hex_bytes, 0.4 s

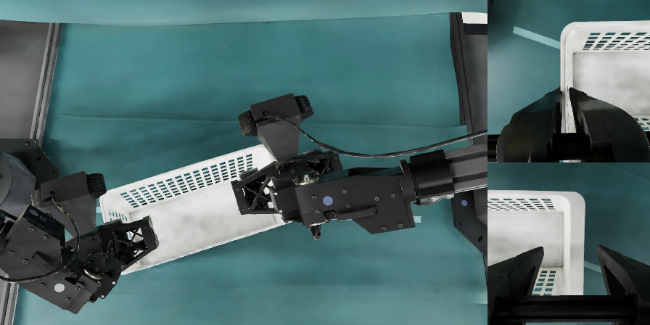R 48 658 177, -13 91 39, 95 0 31, 55. L -219 696 91, -13 90 42, 95 -1 30, 4. Camera 810, -1 96 29, 100 1 0

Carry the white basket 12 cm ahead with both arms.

7A67FA8E28078008022C77EE809824800800800FFF
